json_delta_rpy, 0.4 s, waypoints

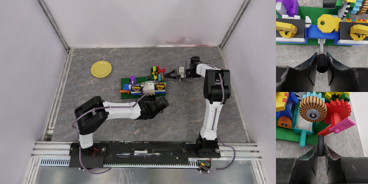R 453 -154 62, 6 97 -23, 86 6 50, 15. L 283 -27 87, 88 3 -47, 8 -99 8, 20. Camera -160 0 962, 48 4 -88, 2 -100 -3

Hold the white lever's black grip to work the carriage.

{"right": {"position": {"x": 0.1, "y": -0.1, "z": 0.0}, "rotation": {"roll": -0.1, "pitch": 0.0, "yaw": 0.0}, "grip": 0.00}, "left": {"position": {"x": -11.3, "y": -1.4, "z": -23.8}, "rotation": {"roll": 4.9, "pitch": -4.7, "yaw": -0.3}, "grip": 0.00}}
